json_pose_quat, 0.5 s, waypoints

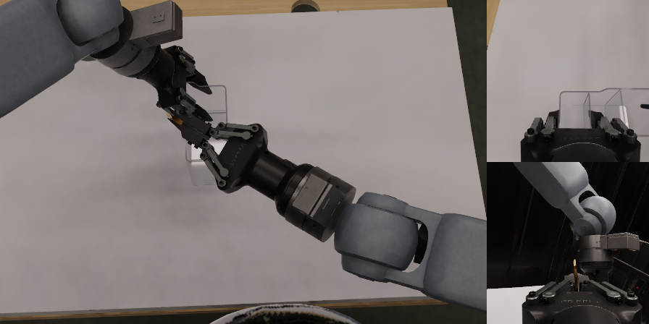R 466 84 241, 60 79 -12, 78 -55 29, 5. L 568 48 76, 0 -47 -88, -100 1 0, 44. Camera 31 18 1161, 38 -2 -93, -5 -100 0
{"right": {"position": [0.466, 0.084, 0.241], "rotation": [0.205, -0.615, -0.426, -0.631], "gripper": 0.005}, "left": {"position": [0.568, 0.048, 0.076], "rotation": [0.173, 0.684, -0.688, 0.170], "gripper": 0.044}}

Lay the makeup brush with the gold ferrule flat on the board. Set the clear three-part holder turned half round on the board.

{"right": {"position": [0.467, 0.083, 0.251], "rotation": [0.205, -0.616, -0.425, -0.631], "gripper": 0.000}, "left": {"position": [0.567, 0.047, 0.080], "rotation": [0.172, 0.683, -0.689, 0.168], "gripper": 0.000}}
